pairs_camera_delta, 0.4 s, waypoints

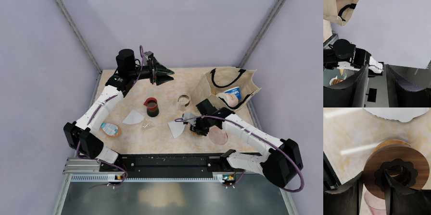R 213 137 803, -35 39 85, 23 -85 48, 32. L 39 -142 597, 97 -16 16, 4 -56 -83, 29. Camera 854, -3 -50 -87

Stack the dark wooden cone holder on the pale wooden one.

R: position x=+3 y=-2 z=+5 rotation rx=+0.2 ry=+1.4 rz=+0.2 grip=-32 | L: position x=+0 y=+0 z=+0 rotation rx=+0.1 ry=+0.0 rz=+0.0 grip=+1
